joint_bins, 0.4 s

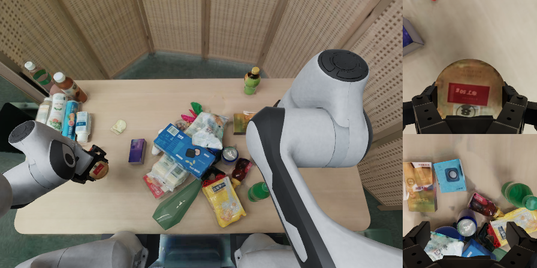R joints 0 -41 1 -152 0 113 46, 339 -246 319, 3 -1 -100, -100 0 -3, 85. L joints 14 -12 10 -167 -8 147 103, 285 354 91, -8 -15 -98, -88 47 0, 64. Camera 119 -46 905, 36 2 -93, 1 -100 -1

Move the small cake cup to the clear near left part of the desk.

128 128 128 128 128 128 128 255 140 135 142 117 135 145 149 72
